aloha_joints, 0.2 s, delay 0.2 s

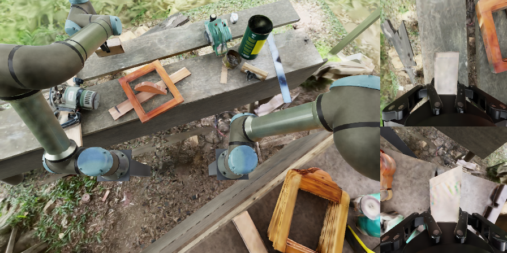R joints -10 -63 86 -114 -91 32, 19 -969 127, 0 0 -100, 75 -66 0, 66. L joints 85 -59 88 -120 -90 -107, 670 386 76, 0 0 -100, -97 -23 0, 55. Camera -75 -76 984, 28 -1 -96, -1 -100 1
[1.490, -1.031, 1.536, -2.089, -1.573, -1.867, 0.63, -0.175, -1.101, 1.508, -1.984, -1.582, 0.564, 0.75]

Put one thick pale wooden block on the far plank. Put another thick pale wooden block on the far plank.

[1.457, -1.019, 1.527, -2.092, -1.572, -1.995, 0.17, -0.175, -1.101, 1.508, -1.984, -1.582, 0.564, 0.29]
